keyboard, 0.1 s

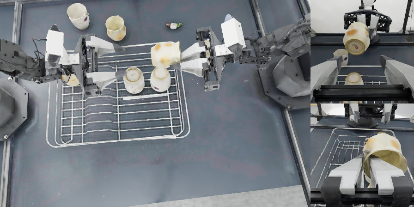R 38 581 305, -99 15 -8, -10 -7 99, 6. L -93 576 308, 99 1 12, 12 0 -99, 61. Camera 794, -1 94 33, 100 2 0

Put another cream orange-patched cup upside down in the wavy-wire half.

R> a5 s1 k1 j1 x6
